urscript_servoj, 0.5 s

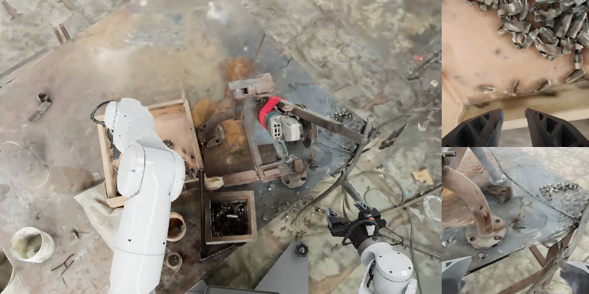R joints -119 -80 125 -135 -1 49 49, 350 -297 166, 77 25 -59, 28 -96 -4, 79. L joints -17 -94 119 -67 -94 -8 -34, 505 412 95, 7 35 -93, -100 -3 -9, 18. Camera 64 46 1267, 37 2 -93, 11 -99 2
servoj([-2.0761, -1.3879, 2.1741, -2.3496, -0.0118, 0.8597, 0.8615]) # right
rq_move(0) # right
servoj([-0.3005, -1.6403, 2.0826, -1.1770, -1.6397, -0.1352, -0.5979]) # left
rq_move(196) # left

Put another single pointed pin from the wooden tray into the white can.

servoj([-0.1038, -1.5967, 2.0892, -1.0023, -1.6352, -0.0636, -0.5636]) # left
